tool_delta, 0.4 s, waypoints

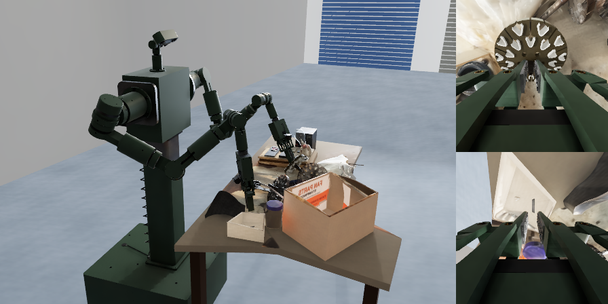R 86 760 1473, 13 99 -4, -20 7 98, 17. L 326 779 2017, 38 87 -33, -66 0 -75, 13. Camera 859, 0 34 94, 100 0 0

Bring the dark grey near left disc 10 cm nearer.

R500500500500499500501 L499502485500500499487
